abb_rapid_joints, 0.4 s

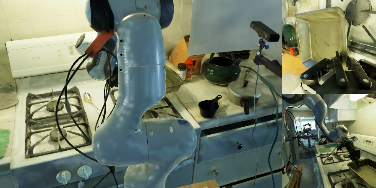R joints -8 19 9 -119 -62 127 37, 594 -129 101, 11 -65 -75, -9 75 -66, 18. Camera -505 152 769, 81 -23 -54, -27 -96 0
MoveAbsJ [-7.9,18.9,8.7,-119.2,-62.0,126.7,37.4], vmax, fine, tool0;
g_MoveTo 17.6;

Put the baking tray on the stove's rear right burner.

MoveAbsJ [-1.5,37.2,10.0,-92.5,-56.5,114.3,35.8], vmax, fine, tool0;
g_MoveTo 0.0;
